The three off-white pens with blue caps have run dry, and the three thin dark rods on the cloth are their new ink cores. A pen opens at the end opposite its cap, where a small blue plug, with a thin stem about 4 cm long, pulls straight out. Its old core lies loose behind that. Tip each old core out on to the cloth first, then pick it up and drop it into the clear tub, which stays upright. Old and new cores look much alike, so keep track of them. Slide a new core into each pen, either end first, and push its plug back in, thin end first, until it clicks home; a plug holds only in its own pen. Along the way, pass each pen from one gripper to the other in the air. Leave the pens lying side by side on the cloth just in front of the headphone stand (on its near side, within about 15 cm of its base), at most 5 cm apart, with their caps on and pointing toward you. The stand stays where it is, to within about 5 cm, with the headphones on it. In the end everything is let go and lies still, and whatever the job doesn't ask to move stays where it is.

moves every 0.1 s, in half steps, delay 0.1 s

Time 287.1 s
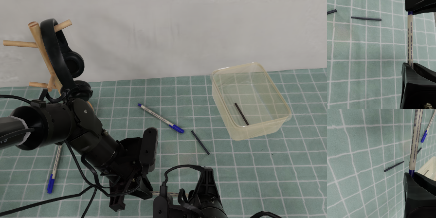C554 R516636295498580560506440580006 L492636297548585478492479403008

R521500498 L483500503
R531500497 L477500500
R544502495 L472502503
R552504498 L469504506
R558506501501506496495 L465506507
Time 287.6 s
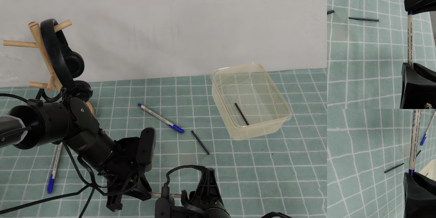C554 R515635295493580559505441580006 L491635297550583476491477403008

R562510502501508493495 L462508510506498506494
R564512504501510490495 L463510512506496506494
R571514505501512487495 L462510513507496507494
R578516506501514484495 L459510513507496507494
R581516506501514484495 L456510513509496508494
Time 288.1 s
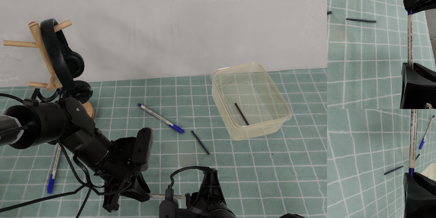C554 R517634294488580559504441581006 L489635296551582474490476404008

R571514505501512487495 L462508510507498507494
R533502501501506499495 L482502502
R518496501 L490500496
R511496503 L491500494
R510496504 L494500494
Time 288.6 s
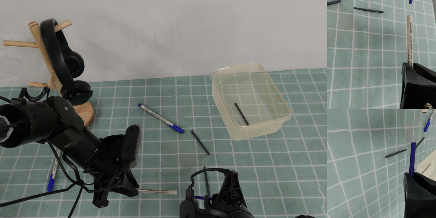C554 R526636294497580559505441580006 L484636299550584478493478403008

R510498504 L494500494
R510498504 L494500494
R507498501 L493500496
R504498501 L496500499
hold
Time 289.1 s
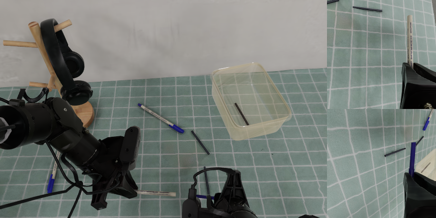C554 R527636294497580560506440580006 L484636298549584478492479403008

hold
hold
hold
R510510504487510499495 L480512512509498511494
R520520511476520499495 L459524522519494521494
R523528511465524502495 L442534530526492528494
